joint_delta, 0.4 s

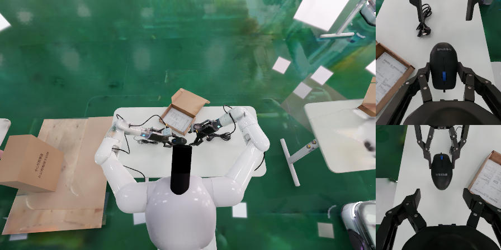R joints 109 -51 -67 59 -67 -83 16, 411 -62 208, -1 67 -74, 100 0 -1, 86. L joints -98 55 59 -53 69 79 -6, 414 22 170, 0 -74 -67, -100 0 0, 57. Camera -131 -35 1479, 45 -2 -89, -6 -100 -1

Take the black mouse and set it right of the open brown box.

R507501489500510508498499 L500500500500500500500459
